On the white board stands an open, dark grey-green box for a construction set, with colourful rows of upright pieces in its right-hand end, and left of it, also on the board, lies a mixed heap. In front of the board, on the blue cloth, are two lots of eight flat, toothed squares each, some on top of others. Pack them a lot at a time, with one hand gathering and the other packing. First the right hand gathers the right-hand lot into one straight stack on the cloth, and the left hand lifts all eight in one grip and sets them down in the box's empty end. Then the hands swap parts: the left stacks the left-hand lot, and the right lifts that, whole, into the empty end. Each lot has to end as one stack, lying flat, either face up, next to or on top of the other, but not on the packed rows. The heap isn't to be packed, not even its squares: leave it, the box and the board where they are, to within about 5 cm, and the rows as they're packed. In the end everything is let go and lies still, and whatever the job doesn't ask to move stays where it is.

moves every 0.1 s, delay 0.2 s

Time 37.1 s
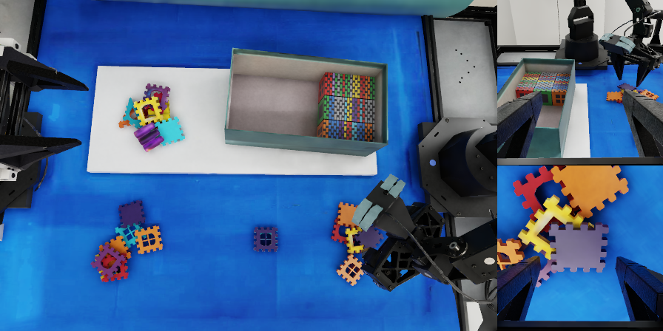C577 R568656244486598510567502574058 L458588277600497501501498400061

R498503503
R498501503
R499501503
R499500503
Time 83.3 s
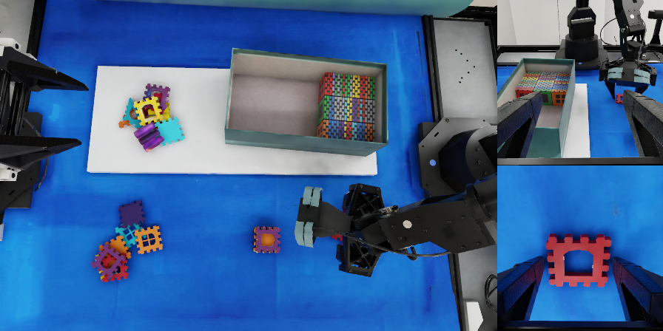C577 R557662248499600500516500599047 L458588277600497501501498400061

R500500501500500500493
R500500501500500500493
hold
R500494501
R500487501
R499478500
R496471499
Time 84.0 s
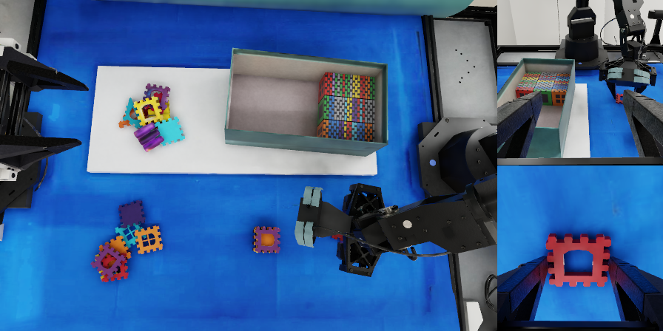C577 R558662248500600501516499599047 L458588277600497501501498400061

R494477498
R493485498
R493491498
R493492497
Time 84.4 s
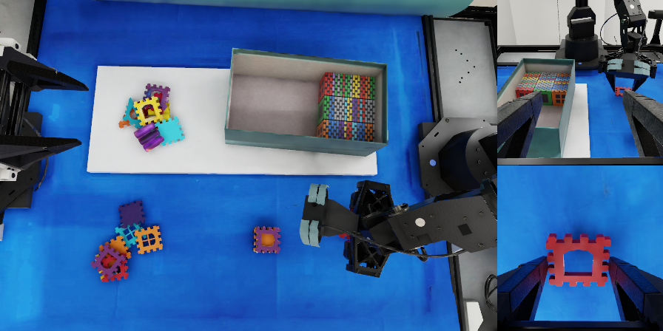C577 R559657249502600502516498599047 L458588277600497501501498400061

R493492497
R493492497498500503490
R495495498
R496497499499500501504
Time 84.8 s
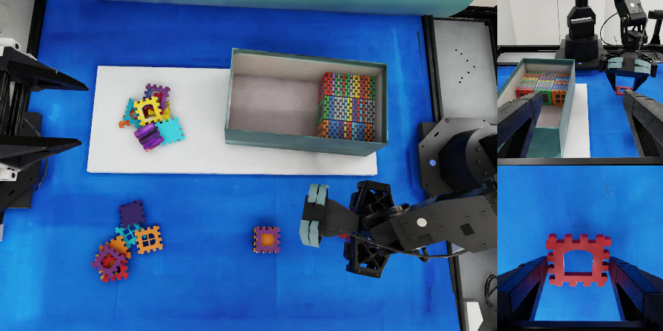C577 R558656249501600501516499599047 L458588277600497501501498400061

R498499500
R499499500500500500490
hold
R499500500500501500504
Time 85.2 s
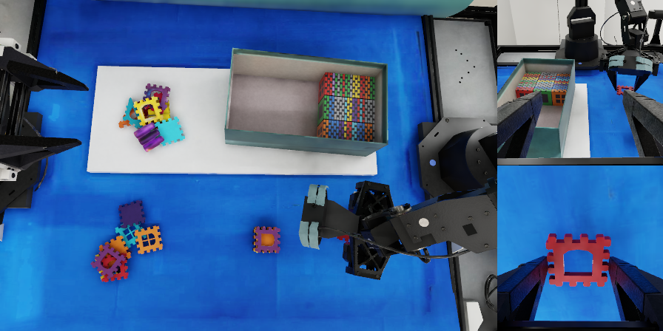C577 R557655248500600500516500599047 L458588277600497501501498400061

hold
R500501501500501500490
R495491500500500500490
R489482500500499499504
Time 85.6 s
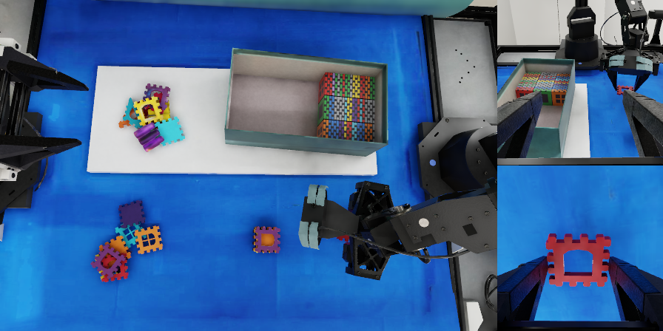C577 R557655248500600500516500599047 L458588277600497501501498400061

R472473498500497500500
R459471496500495500490
R445482494500494499490
R437494493501492498504
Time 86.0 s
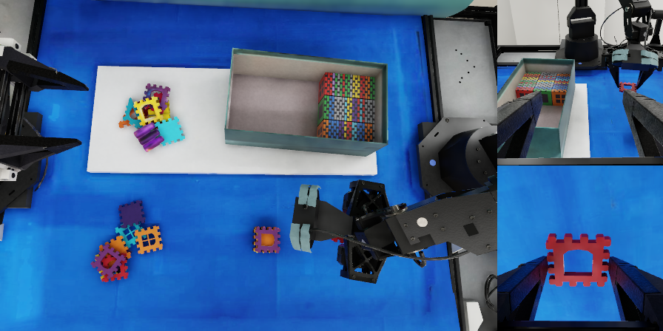C577 R549646247499600500513500599047 L458588277600497501501498400061

R433502493501492498500
R434505493500492499490
R452514495500495499490
R468521497500497500504
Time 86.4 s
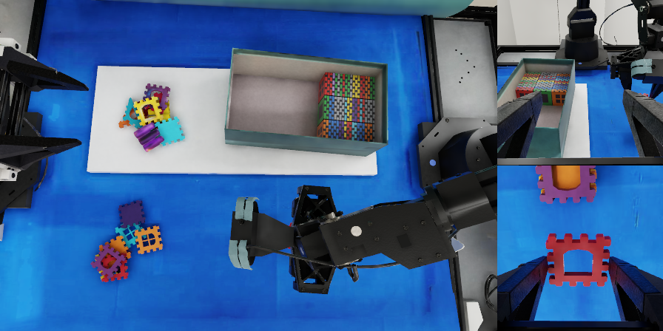C577 R529644244500600500504500600047 L458588277600497501501498400061

R485520498
R493516499500499500490
R497509500
R498505499500500500504
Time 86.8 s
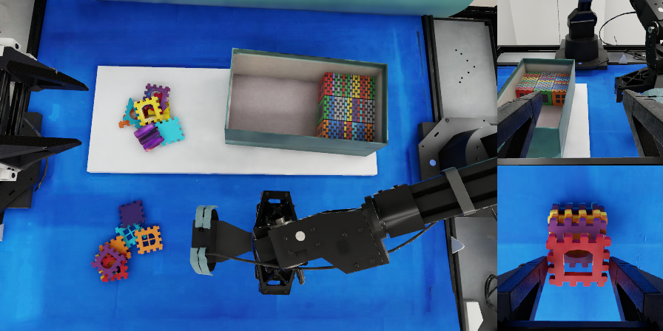C577 R518650242501600500500500600047 L458588277600497501501498400061

R499502500
R499501500500500500490
hold
R499501500500500500504
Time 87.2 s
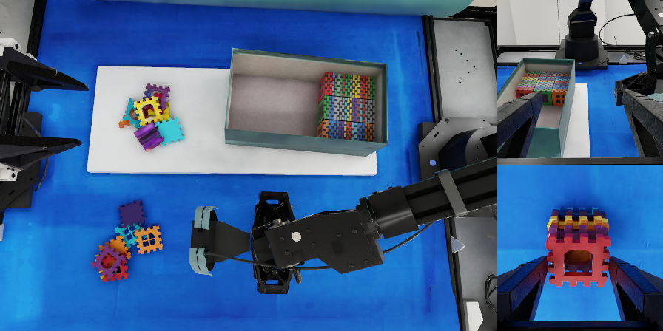C577 R518651242501600500500500600047 L458588277600497501501498400061

hold
R500500500500500500490
R500502500
R500504500500500500504
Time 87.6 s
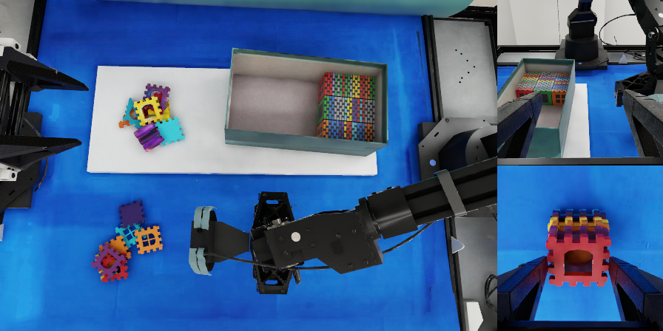C577 R518651242501600500500500600047 L458588277600497501501498400061

R500503500500500500514 L507499499500501503500
R500501501500500500512 L514497497499501506500
R500488500500500500508 L529495494499502513500
R501476500 L540494490498503518500
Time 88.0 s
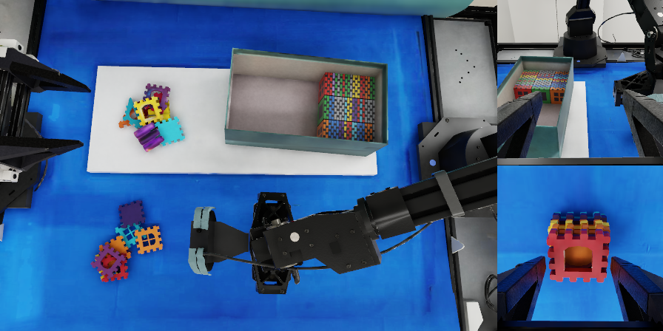C577 R518652242501600500500500600058 L460589277600501500501497400061

R515462499 L550497485498504522500
R528450498 L556499482498504525500
R554461495 L557505480498503526500
R575478492 L556508478498503526500
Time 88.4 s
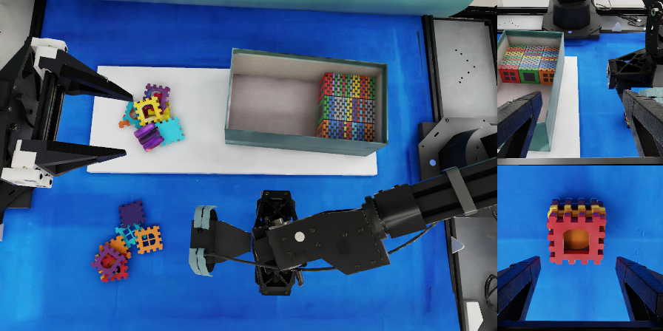C577 R520645243502600500500500600058 L474589274597523497499495400061

R587490489 L554514477499503526500
R589493491 L552516476499503526500
R590495493 L547523475500502526500
R589496494 L543525474500502526500
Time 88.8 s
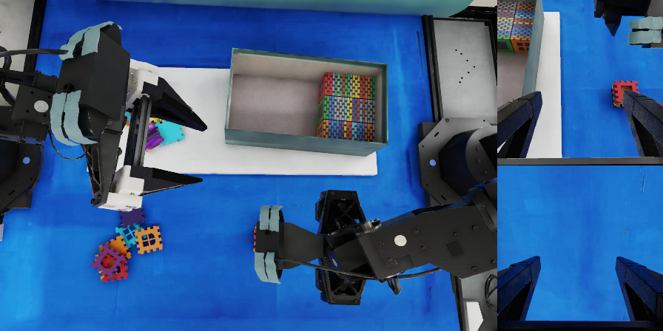C577 R543637242501600500501500600058 L495595267583555494498492400061

R586498495 L538530472501502526500
R584499496 L534532473502502525500
R568501498501498498500 L528536472503502525500
R553502500502497498500 L523537472503501525500
